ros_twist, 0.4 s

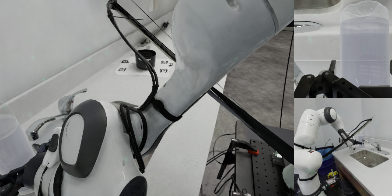R 728 327 87, 93 -12 -34, 13 99 1, 87. Camera 347 478 460, 29 -77 -57, -93 -36 0

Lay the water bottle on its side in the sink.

twist: {linear: {x: -0.001, y: 0.001, z: -0.001}, angular: {x: 0.00, y: 0.00, z: 0.00}}
gripper: {position: 0.087}
